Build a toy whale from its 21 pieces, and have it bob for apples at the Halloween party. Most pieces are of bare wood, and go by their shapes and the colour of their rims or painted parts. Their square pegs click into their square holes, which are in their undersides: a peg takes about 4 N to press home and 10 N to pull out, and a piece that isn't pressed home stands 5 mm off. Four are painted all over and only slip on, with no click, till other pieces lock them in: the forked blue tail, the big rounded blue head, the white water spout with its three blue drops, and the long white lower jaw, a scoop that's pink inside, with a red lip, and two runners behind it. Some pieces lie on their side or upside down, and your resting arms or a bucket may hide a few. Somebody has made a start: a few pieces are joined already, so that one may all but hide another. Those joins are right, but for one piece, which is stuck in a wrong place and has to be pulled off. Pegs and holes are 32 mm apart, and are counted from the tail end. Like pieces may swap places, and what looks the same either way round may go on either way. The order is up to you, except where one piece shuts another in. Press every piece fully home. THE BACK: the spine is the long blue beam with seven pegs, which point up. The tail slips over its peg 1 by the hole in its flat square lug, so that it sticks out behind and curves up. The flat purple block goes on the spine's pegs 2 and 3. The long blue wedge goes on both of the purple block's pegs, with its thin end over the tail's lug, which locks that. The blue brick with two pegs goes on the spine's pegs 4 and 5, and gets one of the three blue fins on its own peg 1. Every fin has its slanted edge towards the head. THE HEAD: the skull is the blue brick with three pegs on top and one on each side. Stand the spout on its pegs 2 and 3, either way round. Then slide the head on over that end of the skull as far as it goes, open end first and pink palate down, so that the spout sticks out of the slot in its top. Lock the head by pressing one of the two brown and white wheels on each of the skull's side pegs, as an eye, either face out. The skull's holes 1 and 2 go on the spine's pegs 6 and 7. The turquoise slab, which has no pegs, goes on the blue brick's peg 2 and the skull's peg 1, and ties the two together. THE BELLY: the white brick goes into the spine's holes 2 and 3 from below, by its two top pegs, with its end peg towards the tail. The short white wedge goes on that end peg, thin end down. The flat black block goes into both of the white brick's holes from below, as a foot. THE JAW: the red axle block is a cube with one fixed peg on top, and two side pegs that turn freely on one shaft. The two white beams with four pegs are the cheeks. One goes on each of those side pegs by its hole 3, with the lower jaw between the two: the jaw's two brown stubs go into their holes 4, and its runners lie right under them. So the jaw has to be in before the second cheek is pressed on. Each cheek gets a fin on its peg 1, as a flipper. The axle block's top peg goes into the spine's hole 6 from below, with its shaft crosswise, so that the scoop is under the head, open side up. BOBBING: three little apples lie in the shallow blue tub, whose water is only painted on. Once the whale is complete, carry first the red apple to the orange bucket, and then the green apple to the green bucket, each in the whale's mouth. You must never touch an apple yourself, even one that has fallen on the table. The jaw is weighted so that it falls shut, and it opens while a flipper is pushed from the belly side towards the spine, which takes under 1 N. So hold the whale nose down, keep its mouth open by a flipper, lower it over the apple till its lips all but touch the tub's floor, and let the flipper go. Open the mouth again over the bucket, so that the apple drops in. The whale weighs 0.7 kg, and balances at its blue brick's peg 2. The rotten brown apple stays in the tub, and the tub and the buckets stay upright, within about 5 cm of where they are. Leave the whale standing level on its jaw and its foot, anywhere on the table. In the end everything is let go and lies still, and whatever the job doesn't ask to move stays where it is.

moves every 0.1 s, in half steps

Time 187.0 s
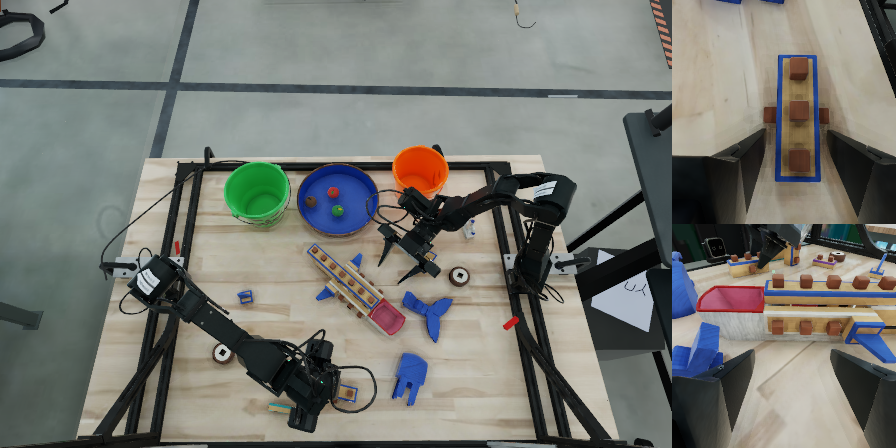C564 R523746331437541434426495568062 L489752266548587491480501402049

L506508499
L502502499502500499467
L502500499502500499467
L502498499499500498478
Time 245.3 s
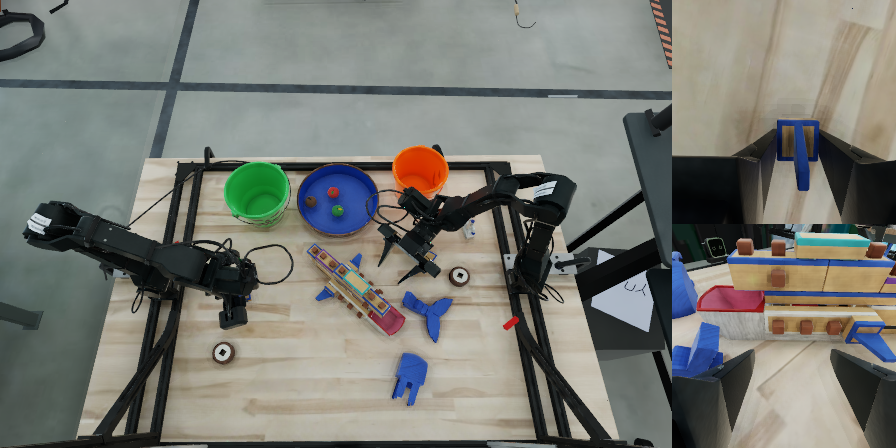C564 R523746331437541434426495568063 L434747321524597507523501403031

L496426500
L502454499
L500484500
hold
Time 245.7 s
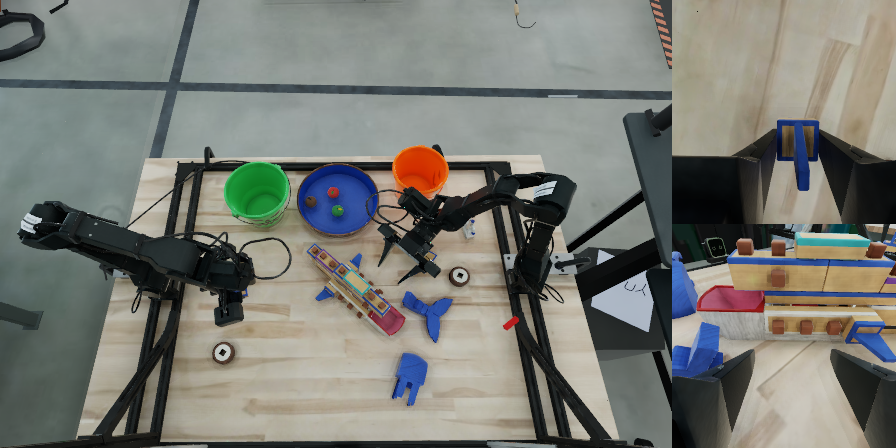C564 R523746331437541434426495568063 L434739321524597507523501403031

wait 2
L504496500500502500490
L513490499501506502490
L526480496501512502490
L537472496502518503490
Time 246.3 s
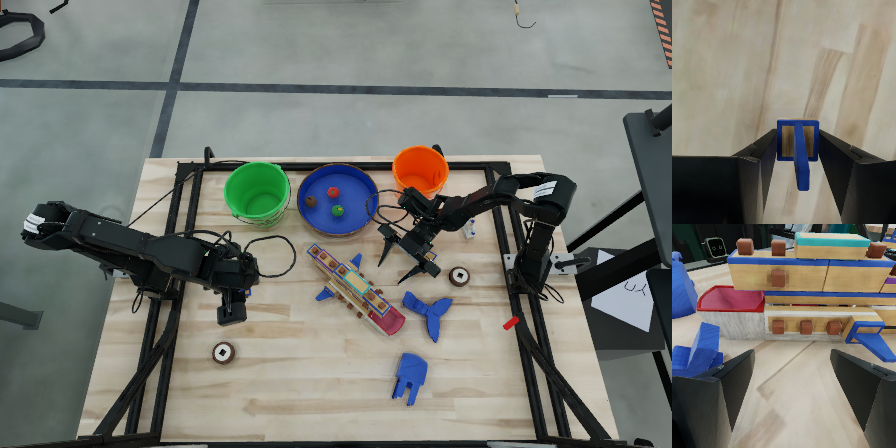C564 R523746331437541434426495568063 L437737321524597506518502402031

L551466495502522503490
L561462496500528504490
L572458499502532503490
L580458501502536503490
